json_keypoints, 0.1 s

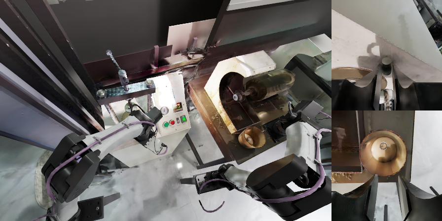R 145 -576 141, 9 -53 -85, -98 -18 0, 34. L 273 32 17, -1 2 -100, -71 71 2, 16. Camera 52 -1 732, 43 -17 -89, -20 -98 10
{"right": {"points": [133.9, -512.9, 242.8, 171.4, -571.2, 141.2, 118.6, -580.7, 141.3]}, "left": {"points": [274.7, 30.2, 137.2, 260.0, 45.2, 17.7, 285.8, 19.5, 16.8]}}

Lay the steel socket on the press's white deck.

{"right": {"points": [133.8, -513.0, 242.8, 171.1, -571.1, 141.1, 118.7, -580.6, 141.3]}, "left": {"points": [275.3, 30.8, 139.9, 267.4, 38.6, 20.0, 281.6, 24.4, 19.8]}}
